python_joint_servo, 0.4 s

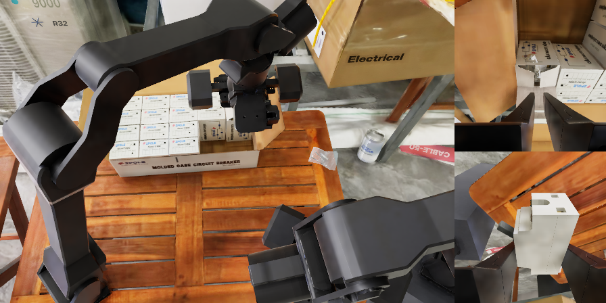R joints 45 91 68 -79 15 -50, 21 -84 100, 29 -18 -94, 52 85 0, 36. L joints 7 108 93 -62 -16 129, 298 30 128, 35 2 -94, -5 100 0, 9. Camera -111 80 636, 51 -3 -86, -5 -100 1
right.servo_j([0.783, 1.588, 1.182, -1.384, 0.269, -0.878])
right.gripper.move(0.036)
left.servo_j([0.124, 1.887, 1.625, -1.091, -0.277, 2.251])
left.gripper.move(0.009)

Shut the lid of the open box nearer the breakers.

right.gripper.move(0.030)
left.servo_j([0.125, 1.880, 1.647, -1.119, -0.275, 2.252])
left.gripper.move(0.012)
